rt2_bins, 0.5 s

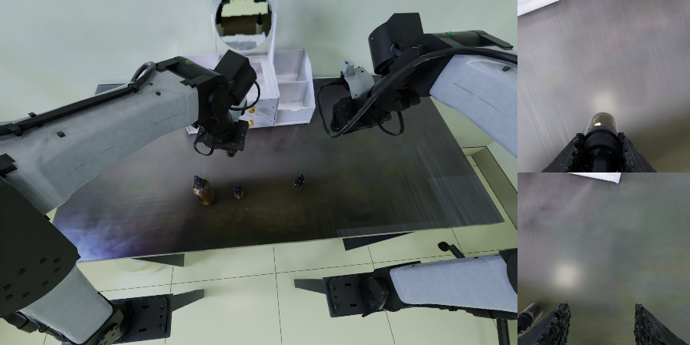R 363 -246 170, 34 7 -94, 21 -98 0, 44. L 361 28 116, 27 -9 -96, -31 -95 0, 23. Camera 55 1 568, 44 -8 -90, -9 -99 4

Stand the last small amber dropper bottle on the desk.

0 128 128 128 128 128 128 135 95 98 109 129 129 124 212
